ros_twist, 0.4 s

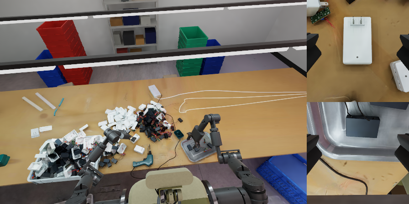R 475 -297 71, -5 21 -98, -94 -34 -3, 75. L 594 211 96, 37 -38 -85, -72 -70 0, 76. Camera -98 48 1245, 69 -4 -73, -9 -100 -3

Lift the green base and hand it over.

right_twist: {linear: {x: 0.059, y: 0.042, z: 0.004}, angular: {x: 0.00, y: -0.22, z: 0.68}}
right_gripper: {position: 0.077}
left_twist: {linear: {x: 0.000, y: 0.000, z: 0.000}, angular: {x: 0.00, y: 0.00, z: 0.00}}
left_gripper: {position: 0.077}
